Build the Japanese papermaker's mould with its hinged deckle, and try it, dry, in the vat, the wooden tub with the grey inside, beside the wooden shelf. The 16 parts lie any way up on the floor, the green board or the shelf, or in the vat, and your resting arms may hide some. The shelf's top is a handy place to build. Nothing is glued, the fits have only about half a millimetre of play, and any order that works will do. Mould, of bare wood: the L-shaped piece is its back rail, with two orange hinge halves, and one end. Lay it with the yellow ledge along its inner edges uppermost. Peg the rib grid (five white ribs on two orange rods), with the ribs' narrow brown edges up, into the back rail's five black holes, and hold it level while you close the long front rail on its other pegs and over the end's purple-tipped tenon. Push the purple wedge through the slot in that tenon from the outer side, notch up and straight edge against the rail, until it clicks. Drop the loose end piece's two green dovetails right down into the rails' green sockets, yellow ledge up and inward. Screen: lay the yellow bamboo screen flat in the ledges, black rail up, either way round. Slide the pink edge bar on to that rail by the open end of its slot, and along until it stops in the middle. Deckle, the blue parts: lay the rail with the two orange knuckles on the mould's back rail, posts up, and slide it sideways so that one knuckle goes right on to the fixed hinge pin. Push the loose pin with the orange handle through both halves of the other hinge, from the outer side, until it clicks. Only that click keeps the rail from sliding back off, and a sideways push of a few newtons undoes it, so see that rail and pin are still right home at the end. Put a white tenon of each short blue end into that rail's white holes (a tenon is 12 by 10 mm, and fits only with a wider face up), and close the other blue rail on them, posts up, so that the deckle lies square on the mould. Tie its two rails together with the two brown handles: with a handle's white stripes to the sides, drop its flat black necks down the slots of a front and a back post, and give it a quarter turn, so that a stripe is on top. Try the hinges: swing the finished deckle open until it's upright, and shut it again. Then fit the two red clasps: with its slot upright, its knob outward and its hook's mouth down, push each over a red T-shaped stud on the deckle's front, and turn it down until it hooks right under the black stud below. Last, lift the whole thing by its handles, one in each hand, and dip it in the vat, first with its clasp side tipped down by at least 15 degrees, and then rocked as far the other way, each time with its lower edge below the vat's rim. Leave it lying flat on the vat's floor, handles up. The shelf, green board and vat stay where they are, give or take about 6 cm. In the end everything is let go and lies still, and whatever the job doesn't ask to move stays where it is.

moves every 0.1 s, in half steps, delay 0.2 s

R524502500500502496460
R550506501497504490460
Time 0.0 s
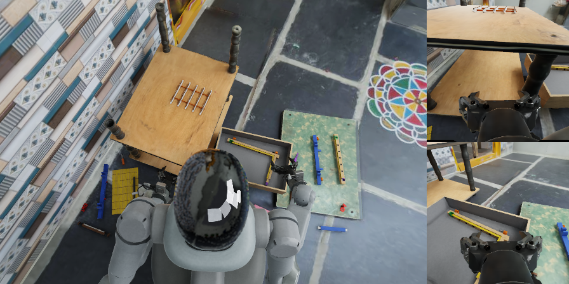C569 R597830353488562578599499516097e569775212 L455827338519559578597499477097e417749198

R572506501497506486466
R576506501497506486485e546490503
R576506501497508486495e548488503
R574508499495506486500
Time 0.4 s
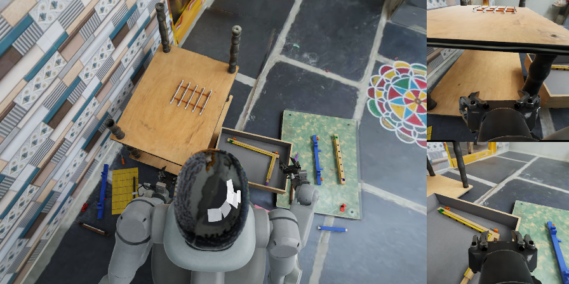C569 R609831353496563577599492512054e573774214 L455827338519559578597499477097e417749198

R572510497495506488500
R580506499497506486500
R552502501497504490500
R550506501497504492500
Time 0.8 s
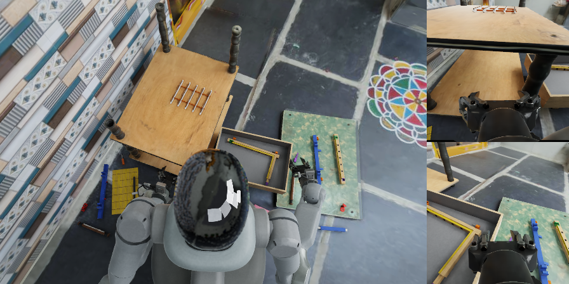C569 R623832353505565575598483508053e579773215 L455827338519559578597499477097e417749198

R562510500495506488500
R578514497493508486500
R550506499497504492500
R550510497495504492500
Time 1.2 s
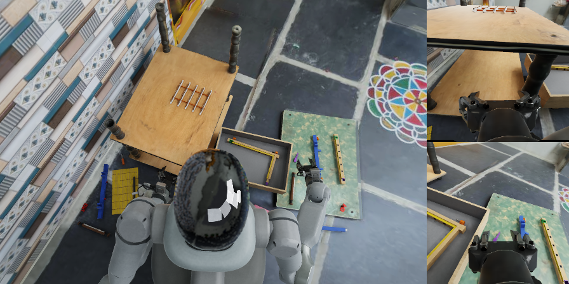C569 R635834353513567573597476505053e583773218 L455827338519559578597499477097e417749198

R564518496493506488500
R574520497493508486500
R544516497495504492500
R544514499495504492500
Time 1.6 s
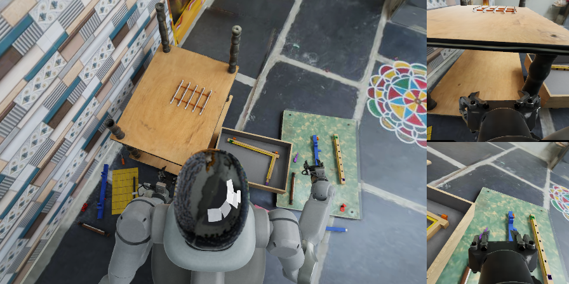C569 R645836352520568570595470502053e586773220 L455827338519559578597499477097e417749198

R562518498493506490500
R574520497491506489500
R548514497494504492500
R546512495494504492500e507504522
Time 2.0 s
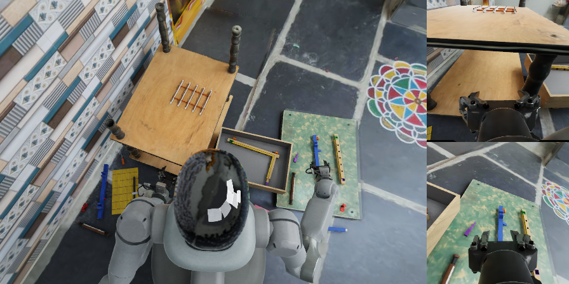C569 R658840352528570566593463500053e590773225 L455827338519559578597499477097e417749198

R560514494491506491500e510504527
R572516493491508489500
R550510495495506492500
R546512495494506494500
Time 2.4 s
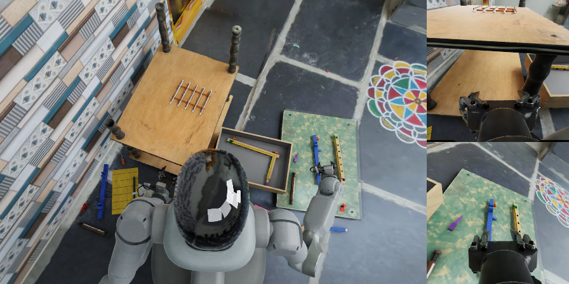C569 R669843351535571561590457498053e593773230 L455827338519559578597499477097e417749198

R562514494491508491500
R576512493489508487500
R546512493492504493500
R539522489492506495500
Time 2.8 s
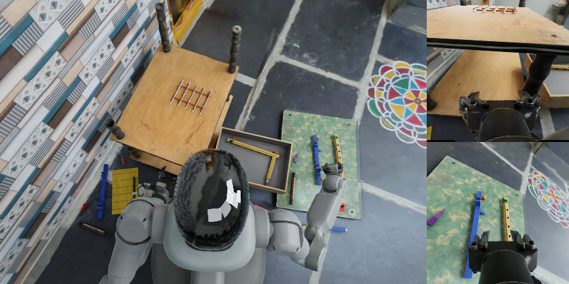C569 R681845350543571555587451496053e596773235 L455827338519559578597499477097e417749198

R543534487490508493500
R541534489490506493500
R533528490490504495500
R524518492494504496500e496506526
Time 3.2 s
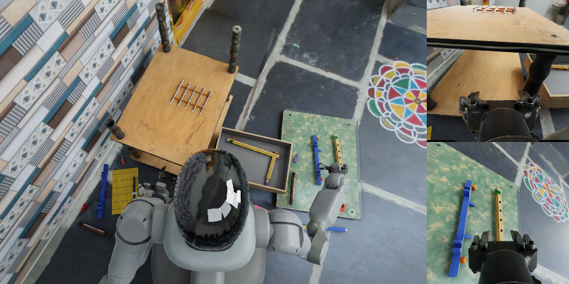C569 R689850348548573549585447496053e598772241 L455827338519559578597499477097e417749198

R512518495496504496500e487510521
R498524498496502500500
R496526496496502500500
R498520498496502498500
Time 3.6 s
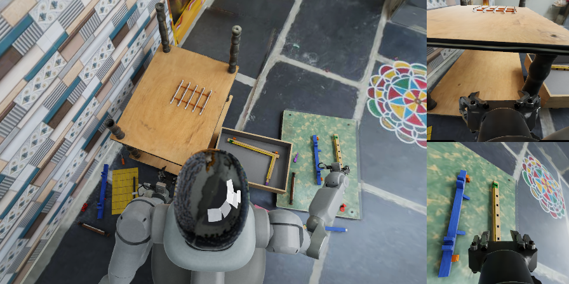C569 R692854347551573545583444496053e598773245 L455827338519559578597499477097e417749198

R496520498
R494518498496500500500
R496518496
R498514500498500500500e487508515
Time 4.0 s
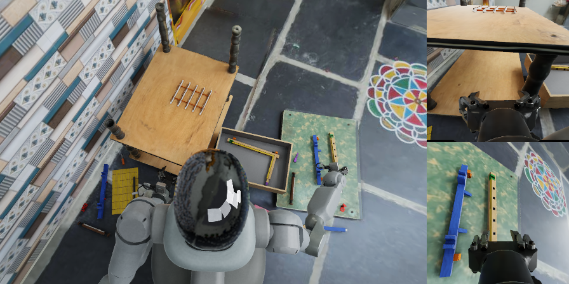C569 R692857346552574543583444497053e598774247 L455827338519559578597499477097e417749198

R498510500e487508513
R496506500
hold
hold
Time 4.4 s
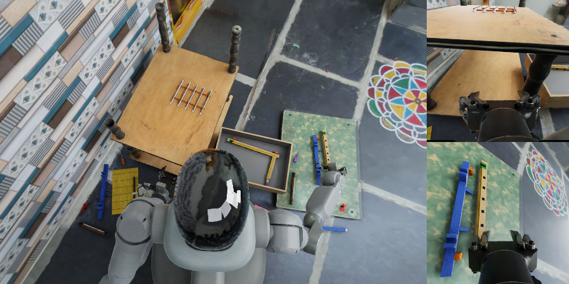C569 R692859346552574542582443497053e596774249 L455827338519559578597499477097e417749198

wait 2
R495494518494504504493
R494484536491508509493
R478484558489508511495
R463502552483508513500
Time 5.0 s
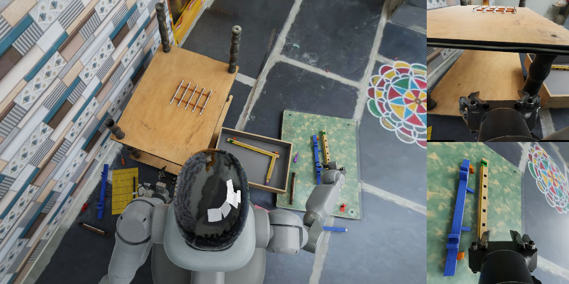C569 R690858349551578538585447496048e597774253 L455827338519559578597499477097e417749198

R461512543485506513500
R474526532491504509500e484498567
R481542519490504507500e478500566
R471550518493506508500
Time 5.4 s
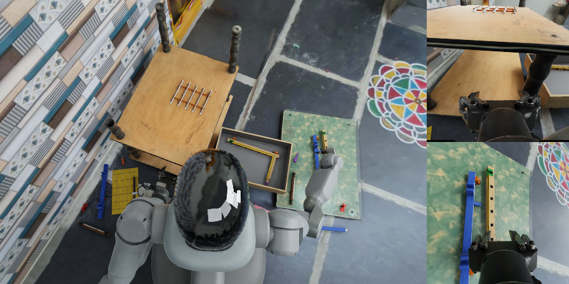C569 R686859358547584527588452498047e598772266 L455827338519559578597499477097e417749198

R481538513494504506500
R495528508
R506522504
R508518501
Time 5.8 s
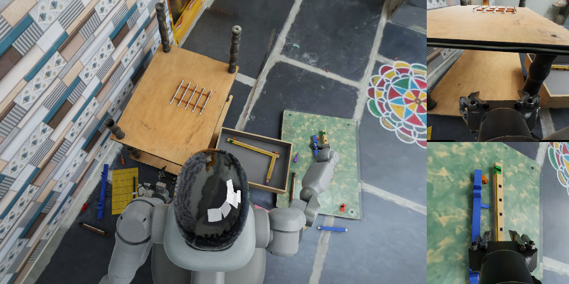C569 R682867361543587523590456497047e596771276 L455827338519559578597499477097e417749198

R508514501e494494526
R510512501e494494526
R498512504
R502512500
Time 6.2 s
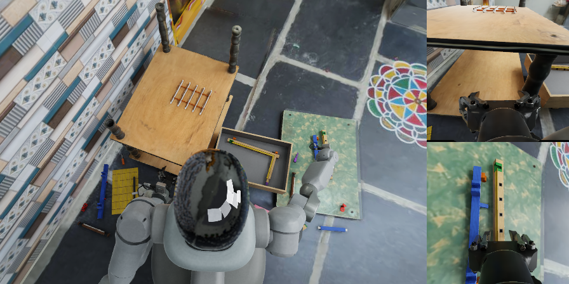C569 R684870361544587523590455497047e596770280 L455827338519559578597499477097e417749198

R506510504
R506506502
R508500497500500500460
R506498498500500500460
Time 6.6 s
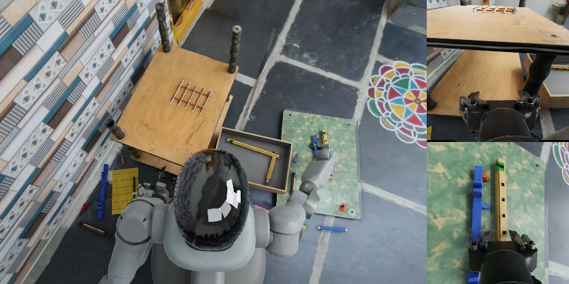C569 R683872362543587523590457497047e595769283 L455827338519559578597499477097e417749198

R506498498500500498465
R504498498500500498471
R504498498500500500471
R502498500500500500471
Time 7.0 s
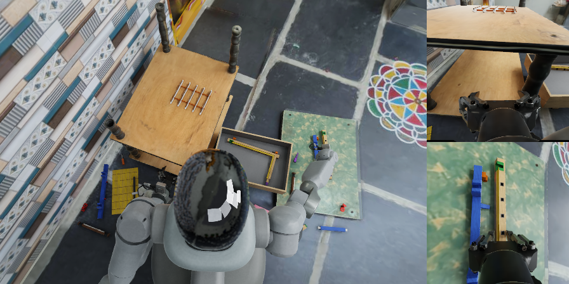C569 R684872362543587523590456497030e596769283 L455827338519559578597499477097e417748198

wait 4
R502474500 L495486480
R502450500 L491470460
R508422526506490500490 L486448441502502500500e460414462
R509406548510480503490 L484434431502504500500e449388461
R500410556508474507490 L493434446506518504460
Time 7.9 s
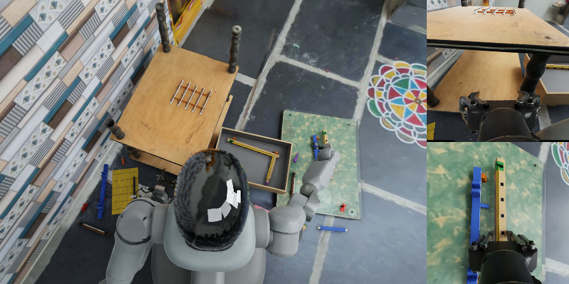C569 R682865363540588524591459499030e597769280 L453822331519559579597499477097e413739194

R484422557507470512490e524484502 L504434472512530505460
R461446547503470514490e513488509 L505444486514532505460
R450458537501476514490 L507454490512530505473
R459472525499482510490 L506468494508522503485
